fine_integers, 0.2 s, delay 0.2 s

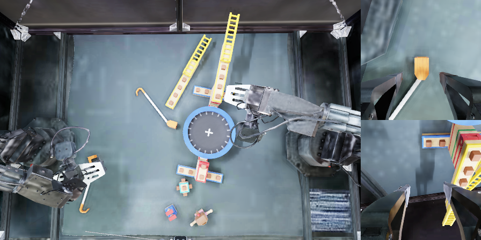R 151 -196 171, 27 -7 -96, 21 98 -1, 44. L -58 302 45, 30 8 -95, 31 -95 2, 51. Camera 0 -7 853, 11 1 -99, 0 -100 -1
15130,-19583,17087,3020,28425,-578,4404,-5816,30195,4451,-30276,-4893,-4923,5089

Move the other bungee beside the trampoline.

15124,-19563,17099,3000,28433,-569,4530,-4992,30420,2769,-30198,-4816,-5051,5192
